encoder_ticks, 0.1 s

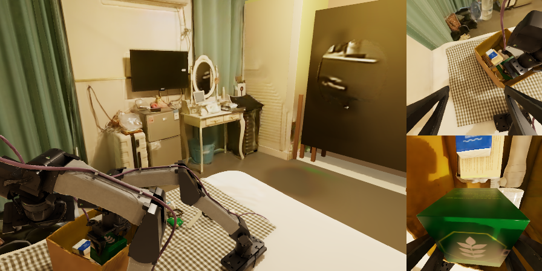R joints 53 135 132 -80 -7 38, 275 171 139, -2 18 -98, 26 -95 -18, 76. L joints 45 73 100 -88 30 54, 230 340 361, 65 -6 -76, -25 -96 -13, 89. Camera -439 409 772, 68 -66 -32, -69 -72 0
2653,3581,3555,1138,1965,2483,76,2558,2881,3180,1049,2389,2665,89

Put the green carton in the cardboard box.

2660,3605,3550,1153,1964,2468,70,2558,2881,3180,1049,2389,2665,90
